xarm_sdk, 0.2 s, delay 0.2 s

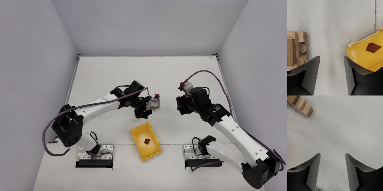R 214 -188 166, 61 33 -72, 48 -88 0, 50. L 194 12 130, -5 -68 -73, -100 5 2, 49. Camera -169 29 963, 50 0 -87, 0 -100 0
right.set_servo_cartesian([213.8, -187.6, 166.5, 179.7, -44.2, 29.1])
right.set_gripper_position(457)
left.set_servo_cartesian([193.6, 11.9, 130.4, 178.1, -43.0, -91.7])
left.set_gripper_position(451)

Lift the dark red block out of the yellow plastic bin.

right.set_servo_cartesian([213.8, -187.6, 166.4, 179.7, -44.2, 29.1])
right.set_gripper_position(461)
left.set_servo_cartesian([143.3, 6.1, 131.5, 180.9, -39.3, -88.8])
left.set_gripper_position(458)
